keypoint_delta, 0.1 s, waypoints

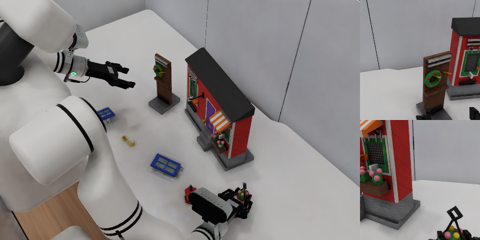R 164 952 610, 56 34 76, 81 -1 -59, 32. L -157 834 946, 80 53 30, 35 0 -94, 62. Camera 989, 0 73 68, 100 0 0

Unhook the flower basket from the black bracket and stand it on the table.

R500504500505499496495499504 L505503496500500500499501500
